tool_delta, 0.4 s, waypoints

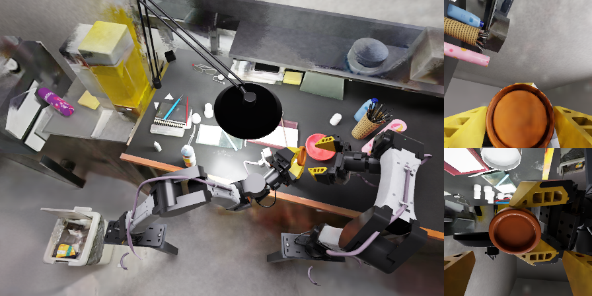R 288 662 309, -79 51 35, -41 -1 -91, 85. L 246 693 325, 77 -23 59, -43 -88 21, 62. Camera 908, 0 89 46, 100 0 0

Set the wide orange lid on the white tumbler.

R498500501500499500499 L498506498499500499489
